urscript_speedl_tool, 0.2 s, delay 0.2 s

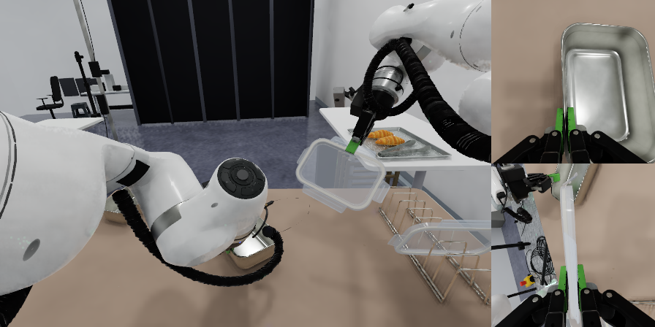R 264 251 600, -56 69 -45, 30 68 67, 13. L -68 451 477, -14 86 50, 86 -15 50, 7. Camera 502, -2 42 91, 100 6 0

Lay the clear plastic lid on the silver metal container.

speedl(in_tool([0.039, 0.030, 0.056, 0.27, 0.09, 0.16]), a=5) # right
rq_move(255) # right
speedl(in_tool([0.000, 0.000, 0.000, 0.00, 0.00, 0.00]), a=5) # left
rq_move(255) # left
